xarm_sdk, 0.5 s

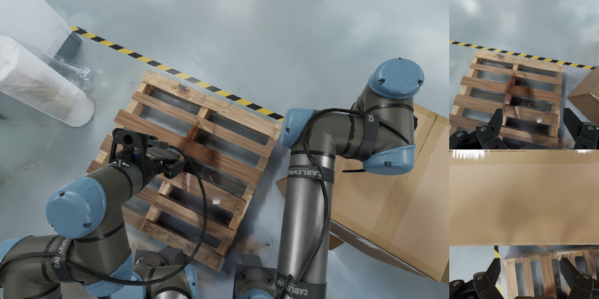R 520 -407 631, -9 -19 -98, -91 42 0, 88. L 408 106 713, 47 -7 -88, -12 -99 1, 88. Camera 302 -106 1326, 21 8 -97, 12 -99 -6
right.set_servo_cartesian([520.4, -407.2, 630.7, 179.7, -12.2, -114.8])
right.set_gripper_position(850)
left.set_servo_cartesian([407.5, 105.9, 713.1, 179.2, -28.4, -6.6])
left.set_gripper_position(850)

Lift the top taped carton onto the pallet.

right.set_servo_cartesian([520.4, -407.3, 630.7, 179.7, -12.2, -114.9])
left.set_servo_cartesian([544.6, -24.4, 659.6, 170.7, -36.1, -31.6])
